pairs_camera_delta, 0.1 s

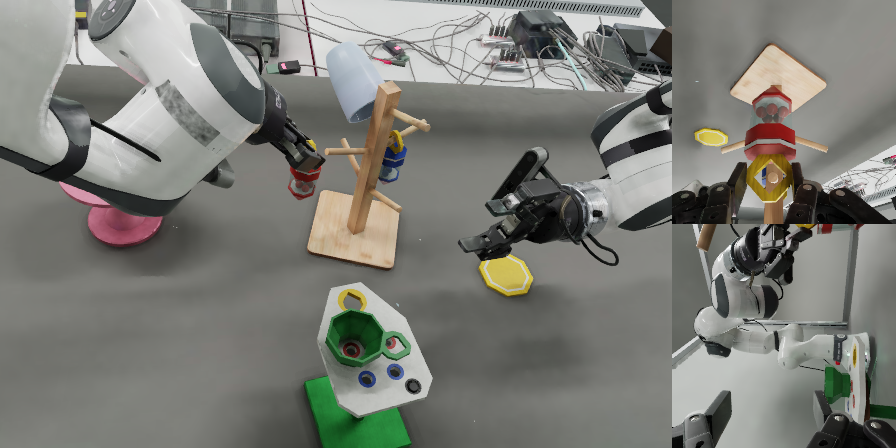R 191 7 733, -85 13 -51, -31 66 68, 68. L -39 -106 789, 45 25 86, -53 -70 48, 38. Camera 787, 14 -64 -75

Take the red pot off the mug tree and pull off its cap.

R: position x=-5 y=-3 z=-5 rotation rx=+8.5 ry=-1.4 rz=+3.6 grip=+1 | L: position x=+9 y=+14 z=-27 rotation rx=-1.3 ry=+5.0 rz=+5.1 grip=-38
